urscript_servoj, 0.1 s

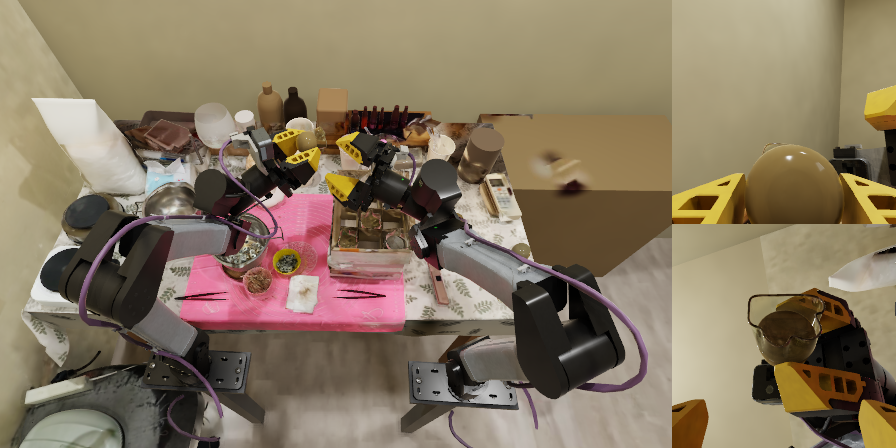R joints 27 77 40 48 -38 113, 303 -4 324, 41 90 15, -19 25 -95, 71. L joints -19 88 35 81 36 -19, 338 53 327, 49 -79 38, -86 -52 3, 42. Camera -171 -28 840, 55 3 -84, 5 -100 0
servoj([0.4694, 1.3361, 0.6915, 0.8361, -0.6654, 1.9665]) # right
rq_move(60) # right
servoj([-0.3267, 1.5417, 0.6077, 1.4206, 0.6298, -0.3310]) # left
rq_move(139) # left

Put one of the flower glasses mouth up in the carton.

servoj([0.4691, 1.3361, 0.6997, 0.8368, -0.6648, 1.9664]) # right
rq_move(62) # right
servoj([-0.3225, 1.5251, 0.6076, 1.4267, 0.6190, -0.3217]) # left
rq_move(255) # left
